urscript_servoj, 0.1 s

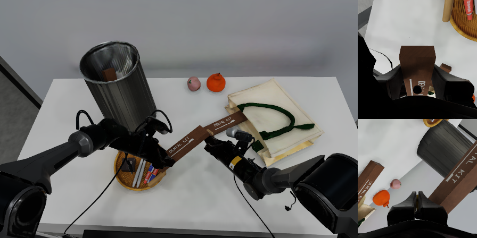R joints 33 118 -36 0 -55 50, 353 -16 161, 74 58 -34, -19 67 72, 3. L joints -15 94 -49 -46 45 63, 273 115 185, 7 -57 -82, 73 59 -34, 44. Camera -9 7 851, 54 10 -84, 7 -99 -8
servoj([0.5838, 2.0512, -0.6346, 0.0084, -0.9676, 0.8676]) # right
rq_move(248) # right
servoj([-0.2662, 1.6441, -0.8616, -0.8043, 0.7914, 1.1030]) # left
rq_move(142) # left

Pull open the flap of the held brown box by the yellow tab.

servoj([0.5850, 2.0455, -0.6346, 0.0096, -0.9518, 0.8654]) # right
rq_move(212) # right
rq_move(149) # left
